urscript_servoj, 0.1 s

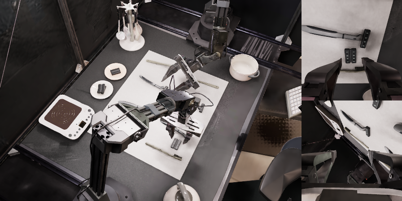R joints 20 13 46 71 -54 98, 22 -37 94, 53 76 -38, -69 12 -71, 55. L joints -15 16 19 -4 62 -17, -107 125 42, -2 15 -99, -100 -2 2, 39. Camera -244 589 989, 27 -49 -83, -88 -48 0
servoj([0.3575, 0.2339, 0.8106, 1.2458, -0.9391, 1.7167]) # right
rq_move(7) # right
servoj([-0.2693, 0.2864, 0.3270, -0.0698, 1.0816, -0.3023]) # left
rq_move(79) # left

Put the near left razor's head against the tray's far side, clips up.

rq_move(3) # right
servoj([-0.2710, 0.2642, 0.3426, -0.0815, 1.0509, -0.4697]) # left
rq_move(73) # left
